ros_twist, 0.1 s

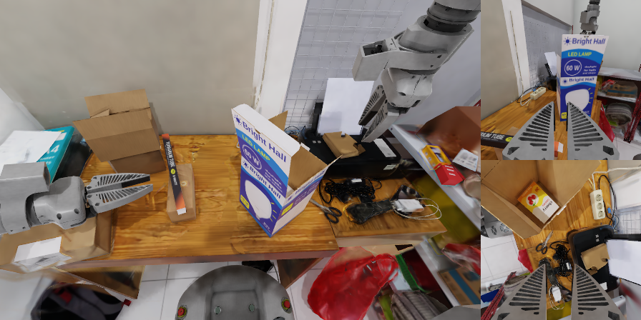R 422 -331 380, 17 -12 -98, 96 -22 19, 48. L 332 216 297, 42 -87 -25, -90 -43 0, 22. Base. Head -4 48. Camera 55 22 679, 67 -7 -74, -6 -100 4

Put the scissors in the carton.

right_twist: {linear: {x: 0.000, y: 0.000, z: 0.000}, angular: {x: 0.00, y: 0.00, z: 0.00}}
right_gripper: {position: 0.048}
left_twist: {linear: {x: 0.000, y: 0.000, z: 0.000}, angular: {x: 0.00, y: 0.00, z: 0.00}}
left_gripper: {position: 0.024}
cmd_vel: {linear: {x: 0.000, y: 0.000}, angular: {z: -0.10}}
head: {pan: 0.00, tilt: 0.00}
